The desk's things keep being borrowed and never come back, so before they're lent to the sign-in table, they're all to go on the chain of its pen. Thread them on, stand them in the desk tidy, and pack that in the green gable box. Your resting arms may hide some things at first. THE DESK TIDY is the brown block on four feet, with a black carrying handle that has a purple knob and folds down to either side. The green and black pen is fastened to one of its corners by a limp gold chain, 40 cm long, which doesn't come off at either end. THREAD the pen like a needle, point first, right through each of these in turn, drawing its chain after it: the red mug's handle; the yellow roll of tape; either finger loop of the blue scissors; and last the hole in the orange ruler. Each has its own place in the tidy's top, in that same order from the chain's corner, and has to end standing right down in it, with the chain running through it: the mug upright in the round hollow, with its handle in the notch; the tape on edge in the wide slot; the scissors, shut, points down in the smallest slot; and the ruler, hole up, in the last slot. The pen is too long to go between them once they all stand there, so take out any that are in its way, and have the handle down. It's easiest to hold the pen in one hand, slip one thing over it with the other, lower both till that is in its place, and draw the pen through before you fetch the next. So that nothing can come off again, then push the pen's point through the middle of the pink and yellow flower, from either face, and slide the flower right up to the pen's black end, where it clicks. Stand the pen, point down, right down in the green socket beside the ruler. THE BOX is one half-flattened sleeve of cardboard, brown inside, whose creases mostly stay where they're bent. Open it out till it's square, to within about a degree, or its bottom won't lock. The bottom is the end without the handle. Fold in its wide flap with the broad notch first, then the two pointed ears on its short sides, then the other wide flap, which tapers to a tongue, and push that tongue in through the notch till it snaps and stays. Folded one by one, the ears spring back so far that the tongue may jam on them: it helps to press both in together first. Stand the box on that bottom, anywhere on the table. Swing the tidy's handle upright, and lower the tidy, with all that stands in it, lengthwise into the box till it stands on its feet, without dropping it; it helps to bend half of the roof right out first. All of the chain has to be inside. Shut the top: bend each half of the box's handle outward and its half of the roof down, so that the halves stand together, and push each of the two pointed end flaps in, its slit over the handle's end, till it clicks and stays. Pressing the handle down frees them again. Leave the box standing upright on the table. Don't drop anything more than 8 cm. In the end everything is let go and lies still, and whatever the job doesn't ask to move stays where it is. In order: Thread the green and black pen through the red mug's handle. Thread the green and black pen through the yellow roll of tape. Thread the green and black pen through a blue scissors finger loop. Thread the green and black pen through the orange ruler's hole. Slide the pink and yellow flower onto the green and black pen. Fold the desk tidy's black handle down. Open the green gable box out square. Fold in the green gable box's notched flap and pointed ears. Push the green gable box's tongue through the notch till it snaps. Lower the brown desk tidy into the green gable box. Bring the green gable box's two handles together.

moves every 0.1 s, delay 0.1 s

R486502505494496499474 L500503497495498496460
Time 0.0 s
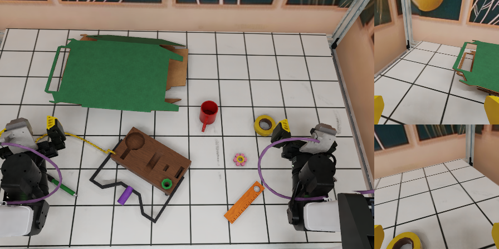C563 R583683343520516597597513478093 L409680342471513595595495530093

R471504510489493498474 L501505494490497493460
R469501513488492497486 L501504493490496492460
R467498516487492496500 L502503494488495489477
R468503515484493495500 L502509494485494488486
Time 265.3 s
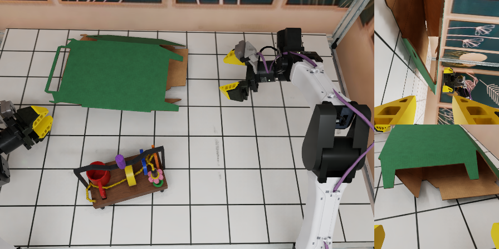C563 R532681380409538517519500598092 L416691354572507569500401510033

L503493511508502501500
L504493511507502501500
L504494511507502501500
L503495511507502501500
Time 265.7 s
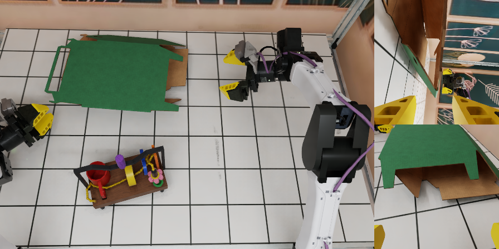C563 R532681380409538517519500598092 L416693357573504569498400508033

L503496510506501500500
L503494507506501501500
L503491506506501501500
L503490506506501502500
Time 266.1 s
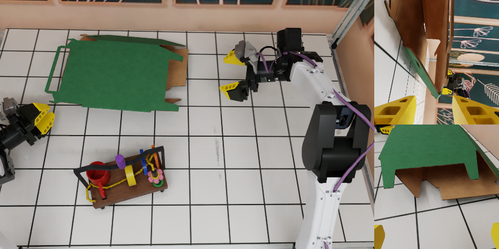C563 R532681380409538517519500598092 L416694358573503568497400508033

L503490506506501502500
L503491505506501502500
L503491505506501502500
L502492504505501501500
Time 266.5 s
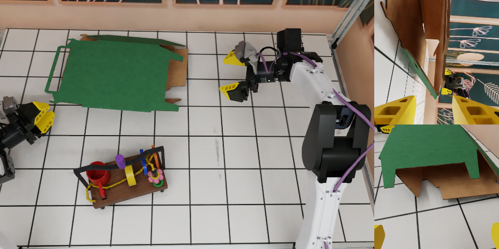C563 R532682380409538517519500598092 L416694359573503568498400507033

L501495502503500501500
L500498501
hold
hold
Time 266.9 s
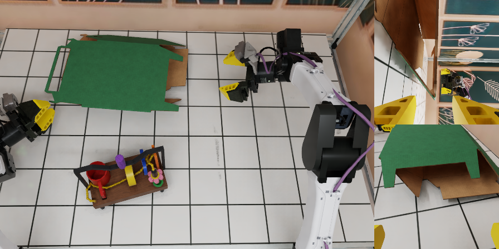C563 R532682380409538517519500598092 L416692360574501568499400502033

hold
hold
L508500507
L515499513
L518499516
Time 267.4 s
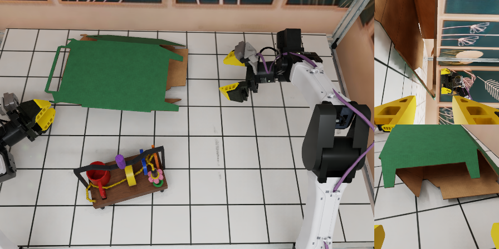C563 R532682380409538517519500598092 L418692360574501567499400502033

L515501517
L508504515498497499500
L505506513497497498500
L502506510497497498500
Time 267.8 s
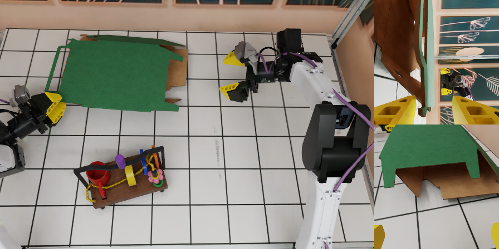C563 R532682380409538517519500598092 L424690365575500566500400499033

L503505509497498499500
L502503509498498499500
L503503509498498499500
L504504509497498499500
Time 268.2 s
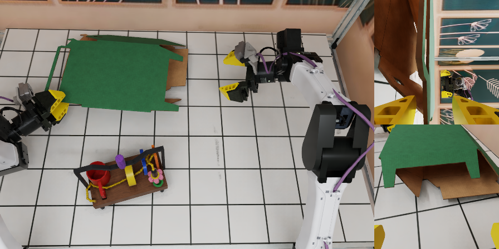C563 R532682380409538517519500598092 L426691367575499566500400499033

L504505508497498499500
L501505506496498499500
L499505504496498499500
L497506503496498499500
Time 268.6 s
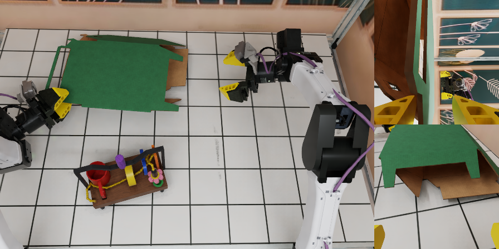C563 R532682380409538517519500598092 L428690368575499566500400499033

L497505503497498499500
L497504503497499499500
L497504502497499499500
L498504502
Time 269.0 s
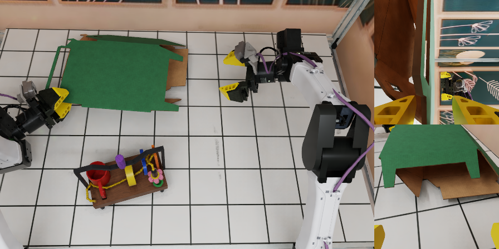C563 R532682380409538517519500598092 L427691369575500567500400500033

L498504501
L498503501
hold
hold
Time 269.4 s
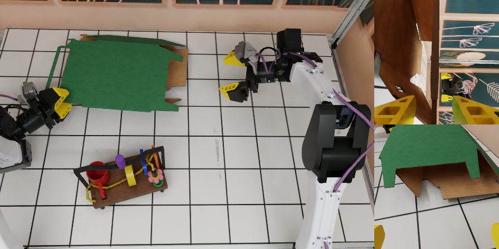C563 R532682380409538517519500598092 L427692369574501567499400502033

hold
hold
L499499500501500500467
L500499500501500500467
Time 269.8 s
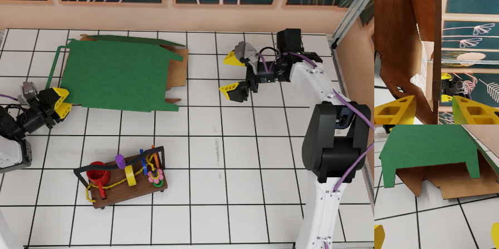C563 R532682380409538517519500598092 L427692369574501567499400503033

L500499499501500501488
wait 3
L501501499
L501501499
L502501503499499500499
L502500508499497500499
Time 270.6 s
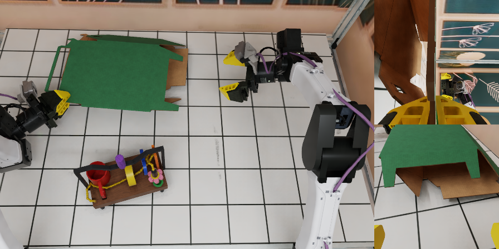C563 R532682380409538517519500598092 L427692369574500567499400501002

L502500513499496500499
L503499517499495500499
L503497519499495499499
L502496519499496499499
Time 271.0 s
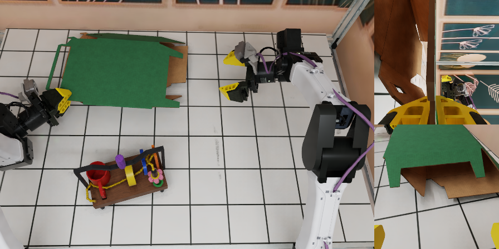C563 R532682380409538517519500598092 L428691371573501568500400501002

L501494519499497499499
L500492518
L500490517
L501488517
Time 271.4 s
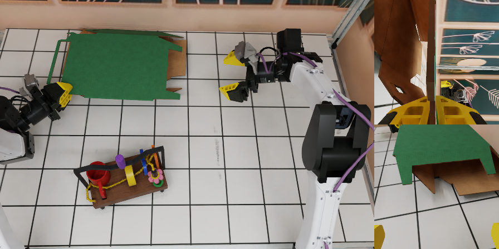C563 R532682380409538517519500598092 L428690376571501570500400502002

L502487517
L502486518
L502489514
L503491510
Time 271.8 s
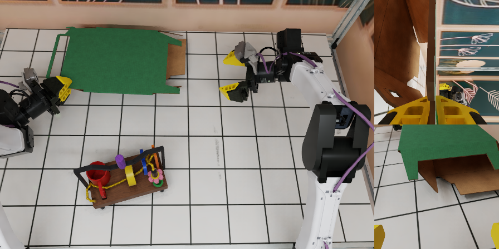C563 R532682380409538517519500598092 L428688379571501570500400502002

L503494508
L503494507
L503494507
L503494507
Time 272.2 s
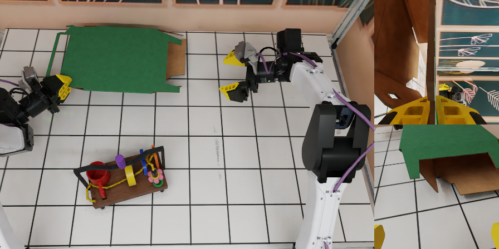C563 R532682380409538517519500598092 L428688380571501570500400501002

L502495506
L502496504
L501498502
hold
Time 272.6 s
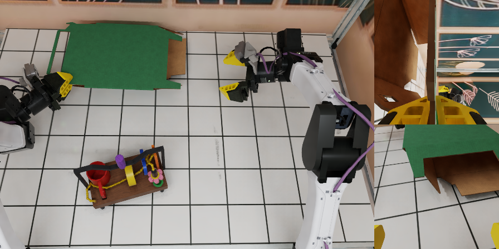C563 R532682380409538517519500598092 L428687381571501571500400501002

hold
hold
L500496504
L500494508
L500493510
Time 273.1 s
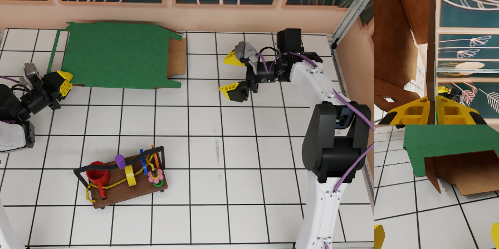C563 R532682380409538517519500598092 L428686382571501571500400501002

L500494510
L500495508
L500496508
L499497507
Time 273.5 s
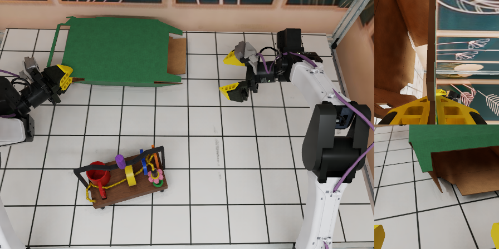C563 R532682380409538517519500598092 L429684385571501571499400502002

L499498508
L499499506
L499500503
L499502501
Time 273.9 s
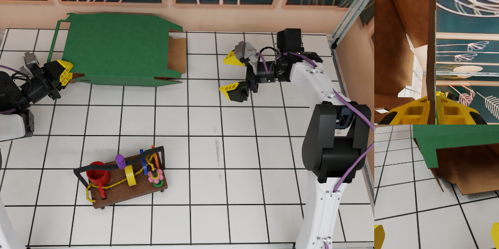C563 R532682380409538517519500598092 L429683388571501571499400503002

L499503500
L499503500
L499503500
L499503500
L499503500
L499502500
L499503500
L499502500
L499502500
L499502500
L499502500
L500501506
L500500512
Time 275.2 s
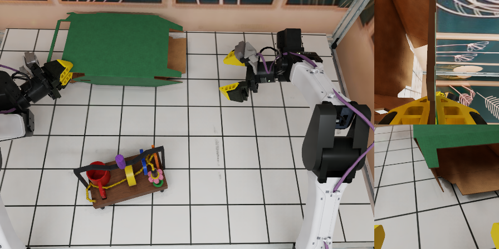C563 R532682380409538517519500598092 L429683388571501571499400502002

L500499517
L500499519
L500500513
L501501512
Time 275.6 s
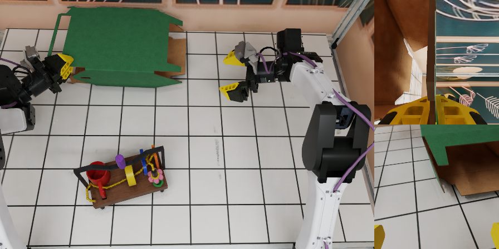C563 R532682380409538517519500598092 L429682393571500570499400501002

L501503510
L501503511
L501503510
L501504510
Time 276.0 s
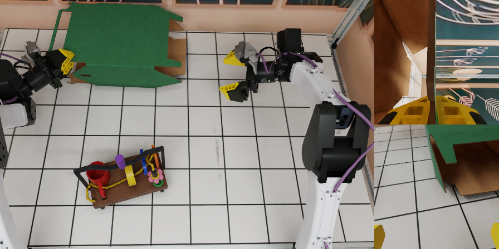C563 R532682380409538517519500598092 L429682397571500570499400501002

L501504508
L500504508
L500505508
L500504506
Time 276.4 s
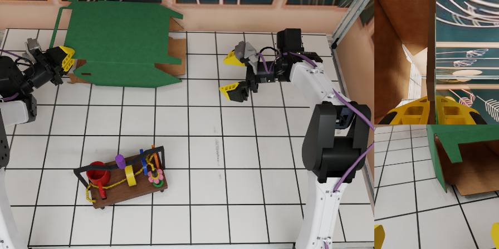C563 R532682380409538517519500598092 L429681399571500570499400501002

L500504506
L500504506
L500504506
L501504506
L501504506
L500504506
L500504506
L500504506
L500504506
L500504506
L500504506
L500504506
L501501503
L501498499498500500499
L502496493
L504494488498502500499
L506494478498503500499
L509494469498504500499
